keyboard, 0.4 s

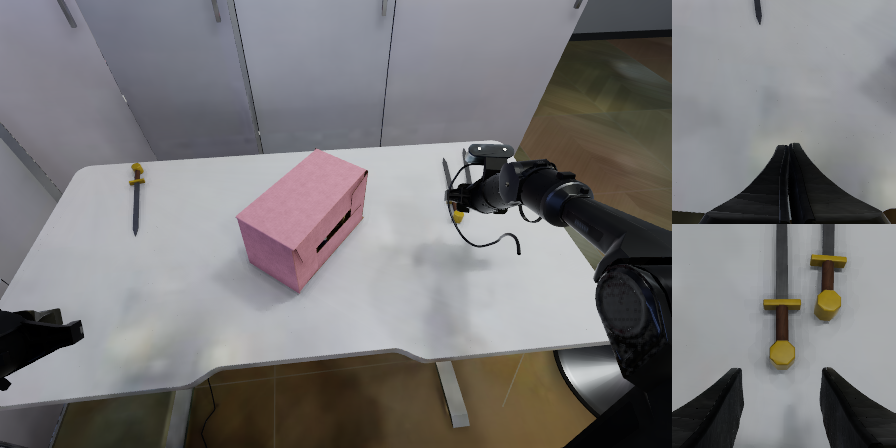R 278 508 500, 4 79 61, 100 0 -7, 41. L -348 392 186, -14 71 70, 98 0 19, 0. Camera 607, 0 76 65, 100 0 0

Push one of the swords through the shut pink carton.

R> d2 f30 w10
